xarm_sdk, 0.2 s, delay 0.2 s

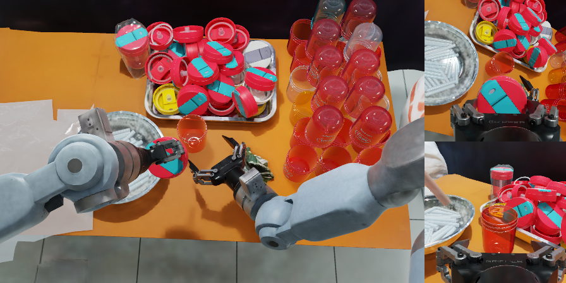R 505 17 81, 73 51 -45, 57 -82 0, 103. L 420 94 245, 37 -29 -88, 23 -89 38, 82. Camera 115 2 1086, 37 0 -93, -1 -100 0
right.set_servo_cartesian([505.0, 16.9, 81.3, 180.0, -63.2, 35.1])
right.set_gripper_position(843)
left.set_servo_cartesian([420.2, 94.5, 244.9, 156.5, -15.3, 20.8])
left.set_gripper_position(670)

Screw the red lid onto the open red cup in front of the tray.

right.set_servo_cartesian([537.7, 39.7, 59.6, 180.0, -63.2, 35.1])
right.set_gripper_position(846)
left.set_servo_cartesian([420.2, 94.5, 244.8, 156.5, -15.4, 20.8])
left.set_gripper_position(579)
